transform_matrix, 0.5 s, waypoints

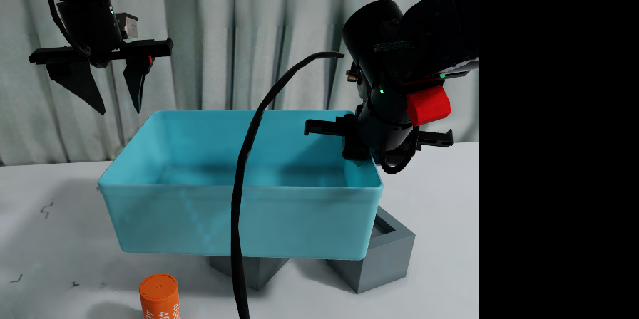R 419 -164 188, 60 -5 -80, 17 98 7, 3. L 466 156 259, 21 -12 -97, 17 98 -9, 48. Camera -83 39 470, 88 -7 -48, -8 -100 0
right matrix: -0.781 0.175 0.600 0.419 0.183 0.982 -0.048 -0.164 -0.598 0.073 -0.799 0.188; gripper: 0.003
left matrix: -0.963 0.169 0.211 0.466 0.146 0.982 -0.122 0.156 -0.227 -0.087 -0.970 0.259; gripper: 0.048

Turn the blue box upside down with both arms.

right matrix: -0.747 0.177 0.640 0.424 0.216 0.976 -0.018 -0.158 -0.628 0.125 -0.768 0.203; gripper: 0.000
left matrix: -0.963 0.169 0.210 0.466 0.146 0.982 -0.124 0.156 -0.227 -0.089 -0.970 0.259; gripper: 0.047
